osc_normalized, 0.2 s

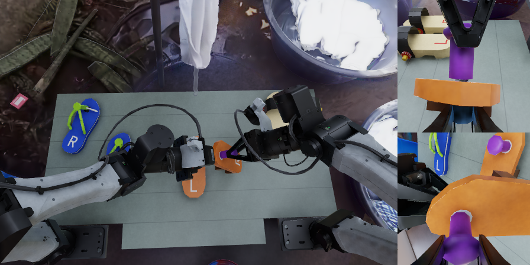R 197 -103 280, -6 75 -66, 15 -64 -75, 27. L 196 -47 243, 12 -88 -46, -99 -10 -6, 17. Camera 55 3 883, 31 -3 -95, -3 -100 2

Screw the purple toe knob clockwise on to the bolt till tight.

[-0.002, -0.004, 0.003, -0.014, 0.162, -0.142, 1.00, 0.000, 0.000, 0.000, 0.000, 0.000, 0.000, 1.00]
